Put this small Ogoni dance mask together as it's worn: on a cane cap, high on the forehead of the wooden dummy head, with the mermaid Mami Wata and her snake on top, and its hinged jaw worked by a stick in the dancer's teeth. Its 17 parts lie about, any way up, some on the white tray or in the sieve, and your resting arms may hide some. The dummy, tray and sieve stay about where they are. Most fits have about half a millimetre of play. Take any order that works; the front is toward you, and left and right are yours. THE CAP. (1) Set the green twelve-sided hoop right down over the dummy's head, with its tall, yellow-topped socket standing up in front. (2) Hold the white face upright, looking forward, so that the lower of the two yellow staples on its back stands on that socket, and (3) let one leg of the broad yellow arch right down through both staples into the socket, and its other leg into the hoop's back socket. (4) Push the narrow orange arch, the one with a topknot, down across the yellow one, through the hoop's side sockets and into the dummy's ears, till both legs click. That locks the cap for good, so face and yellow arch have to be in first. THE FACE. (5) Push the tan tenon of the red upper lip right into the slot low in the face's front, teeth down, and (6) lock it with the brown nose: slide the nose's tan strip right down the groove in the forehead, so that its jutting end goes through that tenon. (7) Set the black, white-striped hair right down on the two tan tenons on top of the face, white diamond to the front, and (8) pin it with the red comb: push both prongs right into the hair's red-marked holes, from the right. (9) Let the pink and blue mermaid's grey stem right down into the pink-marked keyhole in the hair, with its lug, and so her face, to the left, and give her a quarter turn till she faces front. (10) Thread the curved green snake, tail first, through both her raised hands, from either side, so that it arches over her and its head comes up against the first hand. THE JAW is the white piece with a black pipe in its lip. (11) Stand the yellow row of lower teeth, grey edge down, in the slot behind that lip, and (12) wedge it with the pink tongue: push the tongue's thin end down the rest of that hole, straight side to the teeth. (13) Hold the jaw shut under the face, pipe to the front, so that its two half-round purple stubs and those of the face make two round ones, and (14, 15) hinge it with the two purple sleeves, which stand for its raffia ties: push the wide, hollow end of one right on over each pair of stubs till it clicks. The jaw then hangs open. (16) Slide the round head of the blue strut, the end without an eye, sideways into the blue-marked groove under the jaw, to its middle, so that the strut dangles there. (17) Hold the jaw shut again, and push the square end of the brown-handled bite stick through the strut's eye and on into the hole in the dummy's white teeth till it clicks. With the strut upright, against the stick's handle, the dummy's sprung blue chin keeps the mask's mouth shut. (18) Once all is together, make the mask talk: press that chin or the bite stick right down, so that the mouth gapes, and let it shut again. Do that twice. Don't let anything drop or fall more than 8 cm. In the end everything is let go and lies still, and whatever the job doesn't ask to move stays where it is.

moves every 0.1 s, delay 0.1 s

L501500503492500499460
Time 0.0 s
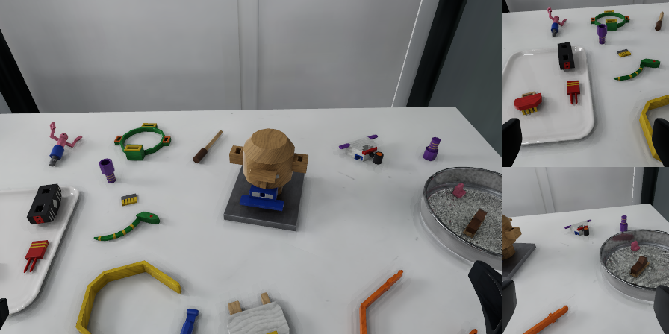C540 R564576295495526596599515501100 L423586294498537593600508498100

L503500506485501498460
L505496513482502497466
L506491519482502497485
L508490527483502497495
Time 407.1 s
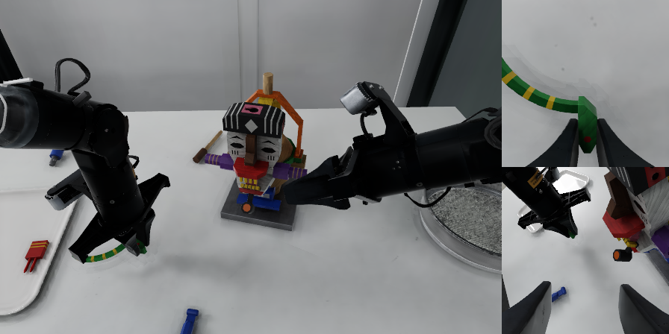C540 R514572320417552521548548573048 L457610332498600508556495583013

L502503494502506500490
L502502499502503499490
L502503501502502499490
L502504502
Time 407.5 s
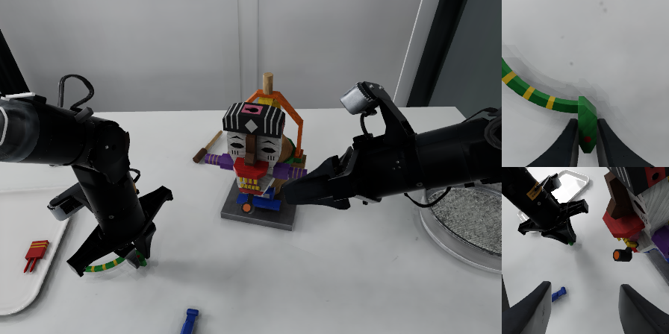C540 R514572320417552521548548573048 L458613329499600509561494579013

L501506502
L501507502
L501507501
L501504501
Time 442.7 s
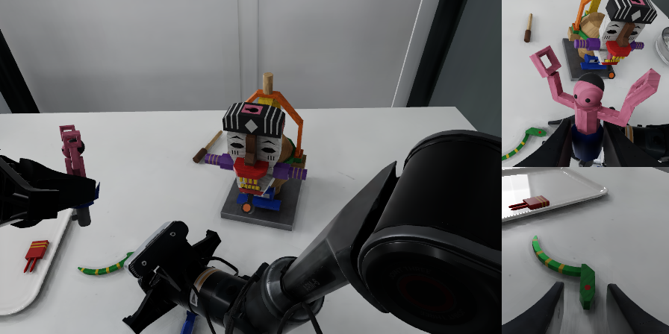C540 R458613322424537553556495583029 L460559310554553565584475451023

R495508506
R496508505
R497507504
R497507504
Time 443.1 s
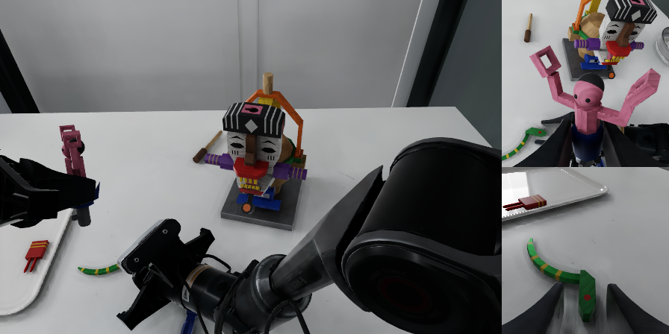C540 R455614324425538554556495583029 L460559310554553565584475451023

R497506504
R499505503
R501505502
R502504501
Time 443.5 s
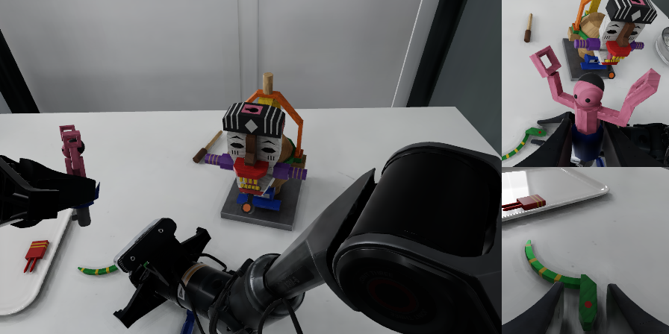C540 R454615324425538554556495583029 L460559310554553565584475451023

R502504501
R502504501
R502504501
R502503501
R501502500
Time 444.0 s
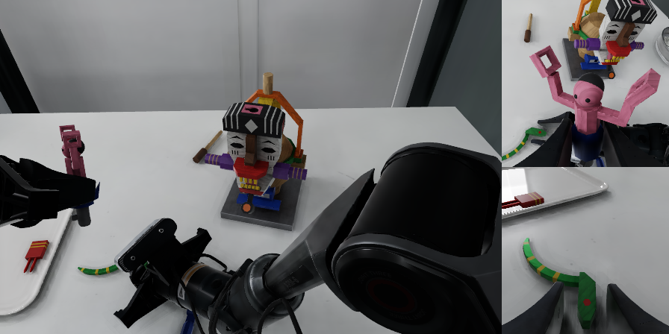C540 R455616325425539554557495582029 L460559310554553565584475451023

R500501500499500500481
R500500500500500500481
R500500500500500501490
hold
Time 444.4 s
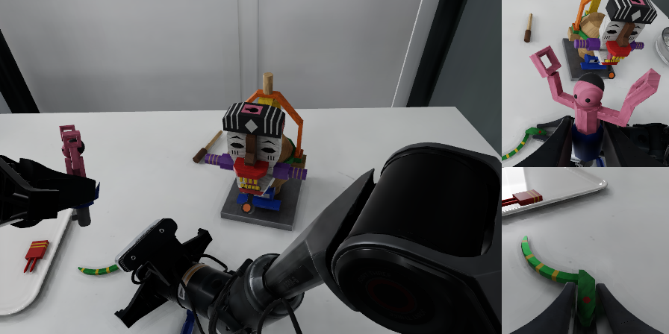C540 R455616325426540554557495582013 L460559310554553565584475451023

hold
hold
R500500500500500500488
R500500500500500500488
R500500500500500500489
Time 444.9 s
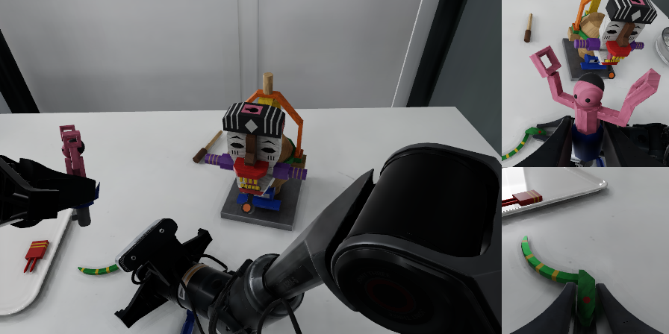C540 R455616325426539554557495582013 L460559310554553565584475451023

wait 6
R501491501498501501490
R503482502495503501490
R507475502489507502490
R509470502485510503490
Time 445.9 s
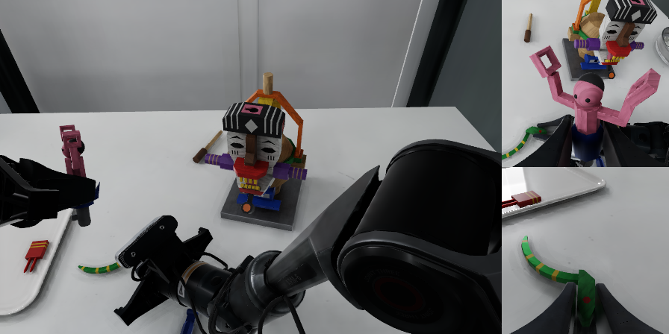C540 R455613325427542554559499581012 L460559310554553565584475451023

R512472500481512504490
R513475498480513504490
R514476495479512504490
R514477493479511505490
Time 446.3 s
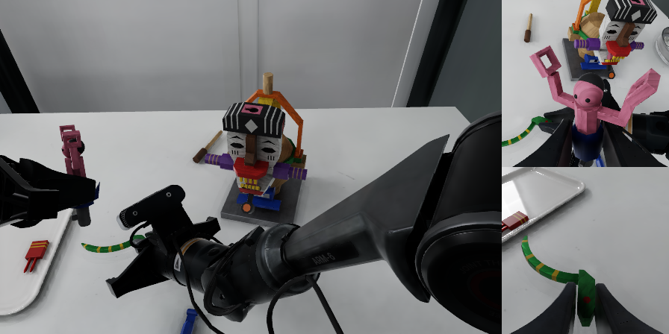C540 R458605326433550555569515571012 L460559310554553565584475451023

R513476491479510506490
R513476491479510506490
R514476490478510507490
R513475489478510508490
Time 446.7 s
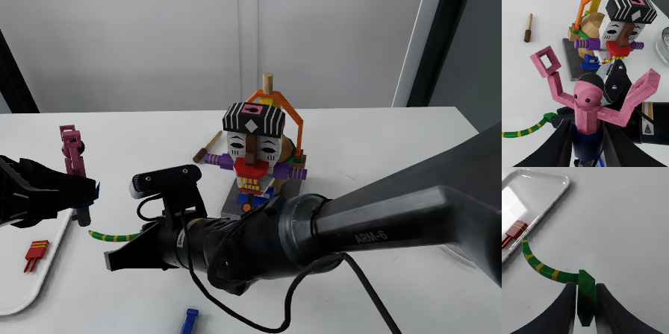C540 R462598323437559550576534556012 L460559310554553565584475451023

R513473488479510509490
R512472487479509509490
R512472486479509510490
R512472485479509510490
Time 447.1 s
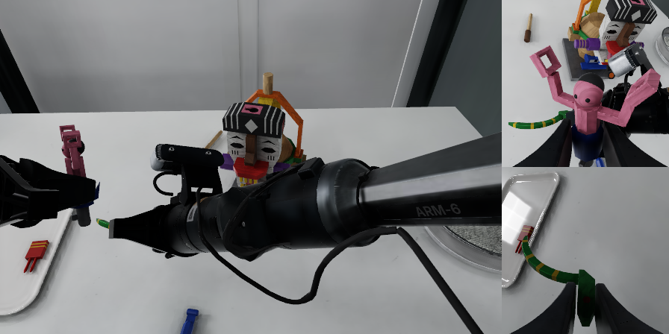C540 R466590321438565543578551536012 L460559310554553565584475451023

R511471485480508511490
R511471484480508512490
R511470484480508512490
R511471483480508512490
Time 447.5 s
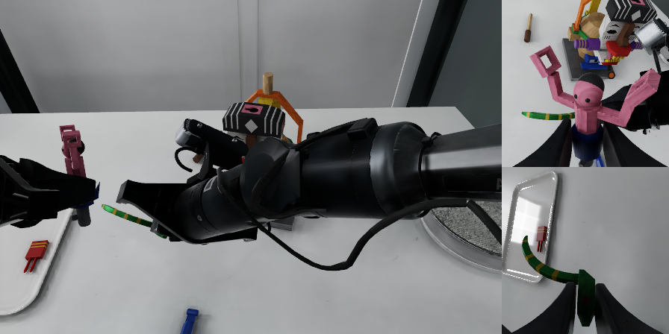C540 R470579317434567534573567511012 L460559310554553565584475451023

R511472482480509512490
R511472482480509513490
R511473482480509513490
R512475481480508513490
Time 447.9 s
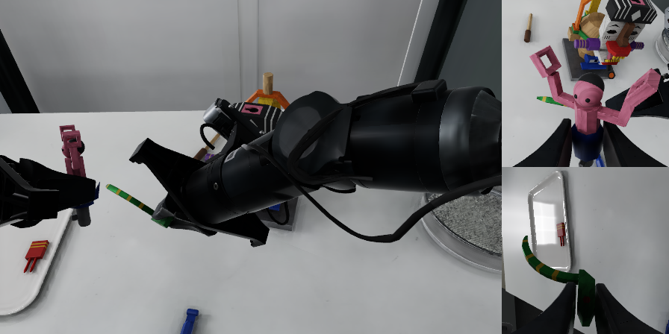C540 R474571315429565529565576490012 L460559310554553565584475451023

R511475481480508513490
R510476481481508513490
R509476482481508513490
R509477482480508512490
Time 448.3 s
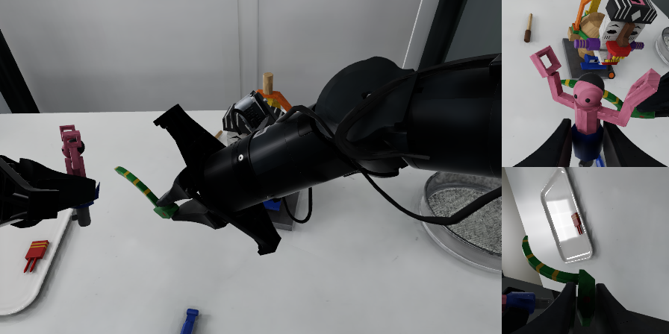C540 R478562312423559524549579464012 L460559310554553565584475451023

R508478483480508512490
R507479483480508512490
R506481484480508513490
R506482484479508512490
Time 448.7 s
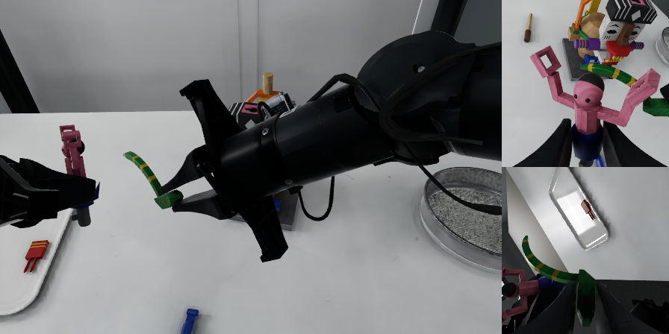C540 R481556310419554522536575445012 L460559310554553565584475451023

R504484485479507512490
R503486485478506511490
R502488485478505511490 L497507502493497499490
R501490486477504511490 L495514505486494497490
